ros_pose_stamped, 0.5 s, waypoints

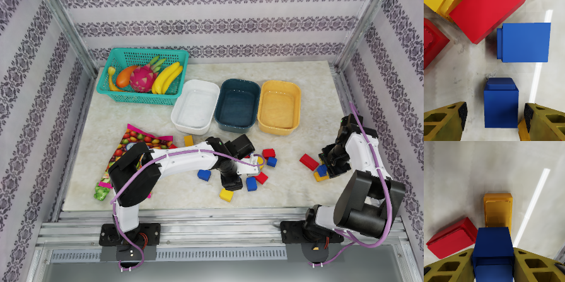R 202 -379 69, 4 -1 -100, -96 -27 -4, 31. L 182 -56 46, 4 -27 -96, -99 -11 -1, 51. Camera -164 10 939, 49 1 -87, -1 -100 -2
right_pose: {position: {x: 0.2015, y: -0.3789, z: 0.0694}, orientation: {x: -0.796, y: 0.606, z: -0.020, w: 0.007}}
right_gripper: {position: 0.0306}
left_pose: {position: {x: 0.1819, y: -0.0557, z: 0.0464}, orientation: {x: 0.739, y: -0.660, z: 0.106, w: 0.089}}
left_gripper: {position: 0.0514}

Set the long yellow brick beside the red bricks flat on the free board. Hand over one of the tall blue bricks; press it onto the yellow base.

right_pose: {position: {x: 0.2000, y: -0.3787, z: 0.0664}, orientation: {x: -0.798, y: 0.603, z: -0.020, w: 0.006}}
right_gripper: {position: 0.0000}
left_pose: {position: {x: 0.1763, y: -0.0508, z: 0.0220}, orientation: {x: 0.744, y: -0.657, z: 0.087, w: 0.085}}
left_gripper: {position: 0.0523}
